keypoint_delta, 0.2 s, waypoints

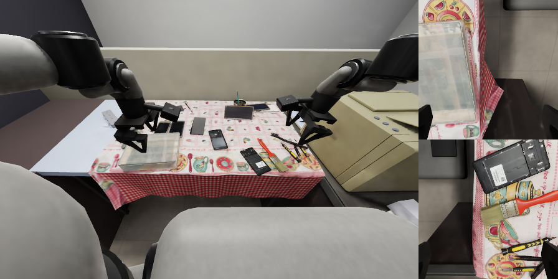R 279 285 325, -17 98 0, 0 0 100, 89. L -182 276 286, 0 100 0, -1 0 -100, 89. Base. Camera 508, 0 70 71, 100 0 0

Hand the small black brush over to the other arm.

R500500499500501506500500497 L502500500497501500496500500 B520498500
